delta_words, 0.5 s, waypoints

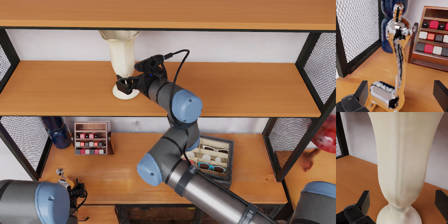R -116 560 682, -58 26 77, 80 0 60, 88. L -420 1059 530, -33 32 89, 93 -5 36, 88. Camera 1173, 1 74 67, 100 -2 0

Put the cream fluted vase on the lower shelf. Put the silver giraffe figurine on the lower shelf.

R left 32 down 15 away 43 tipaway 0 L left 10 down 12 away 30 tipaway 0
